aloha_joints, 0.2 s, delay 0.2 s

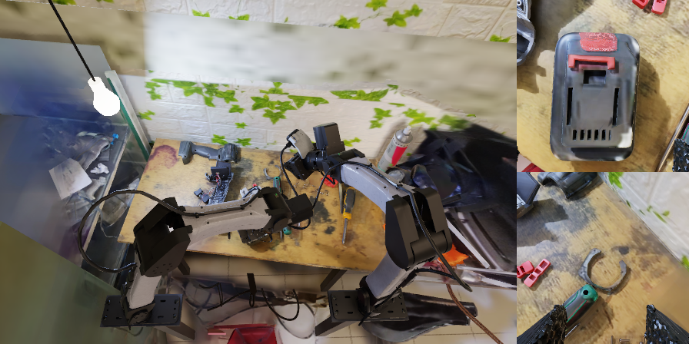R joints 18 96 65 -18 -19 -20, 402 -119 140, 49 50 -72, 71 -71 -1, 49. L joints -66 116 91 -67 -25 -92, 219 -7 96, 38 19 -91, 43 -90 -1, 93. Camera -140 7 938, 53 -2 -84, -2 -100 1
[-1.156, 2.016, 1.594, -1.166, -0.438, -1.610, 0.99, 0.322, 1.677, 1.127, -0.307, -0.334, -0.341, 0.52]

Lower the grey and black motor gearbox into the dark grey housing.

[-1.118, 2.014, 1.442, -0.981, -0.439, -1.515, 0.99, 0.322, 1.677, 1.127, -0.307, -0.334, -0.341, 0.53]
